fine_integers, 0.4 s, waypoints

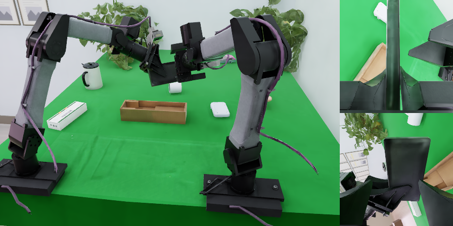R 404 -89 226, 87 21 -43, -39 -22 -89, 86. L 409 -36 187, 19 -86 -47, -73 -44 52, 18. Camera -600 -190 584, 87 11 -49, 12 -99 -1
40362,-8921,22560,-17646,12200,-8935,8634,40937,-3643,18717,19945,-7571,7061,1813

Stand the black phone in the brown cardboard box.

36761,-11832,22192,-20690,10793,-8240,8697,40680,-3967,19119,19583,-8228,7181,0
